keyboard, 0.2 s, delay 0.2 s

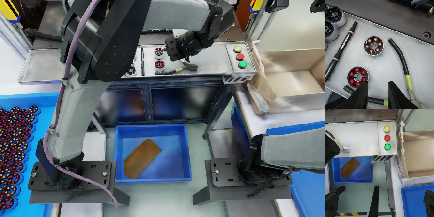R 266 247 374, -2 89 46, 100 1 2, 90. L 35 472 479, -35 77 54, 88 7 47, 21. Camera 557, 1 88 48, 100 -1 0

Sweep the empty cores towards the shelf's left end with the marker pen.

L> a32 f4 s8 e6 z7
